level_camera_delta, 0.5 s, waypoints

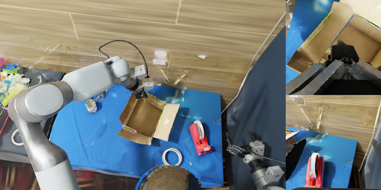R 418 928 333, -18 27 95, 98 3 18, 92. L 41 1000 527, 41 91 8, 12 3 -99, 0. Camera 1181, 2 88 47, 100 -2 0

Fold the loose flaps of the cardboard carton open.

L505557480499500500500
